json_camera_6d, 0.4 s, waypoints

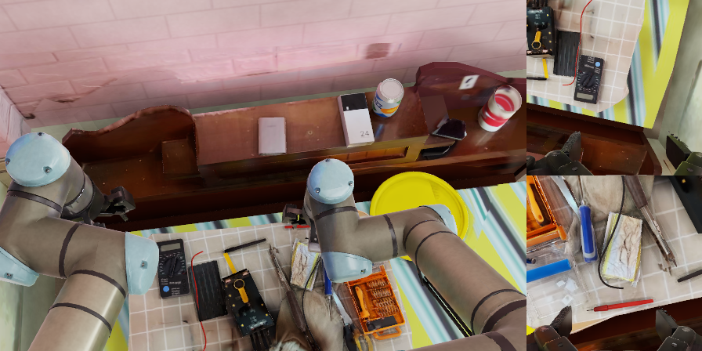R 114 109 1221, 0 32 95, -99 -10 4, 87. L -300 86 1042, 0 35 94, -94 31 -11, 88. Camera 1267, 0 -35 -94
{"right": {"position": [0.114, 0.109, 1.221], "rotation": [-0.110, 0.941, -0.320, -0.994, -0.104, 0.037], "gripper": 0.087}, "left": {"position": [-0.300, 0.086, 1.042], "rotation": [0.328, 0.884, -0.332, -0.945, 0.308, -0.111], "gripper": 0.088}}

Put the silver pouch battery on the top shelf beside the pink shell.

{"right": {"position": [0.101, 0.148, 1.246], "rotation": [-0.120, 0.931, -0.344, -0.993, -0.112, 0.043], "gripper": 0.087}, "left": {"position": [-0.300, 0.086, 1.042], "rotation": [0.328, 0.884, -0.332, -0.945, 0.309, -0.111], "gripper": 0.087}}
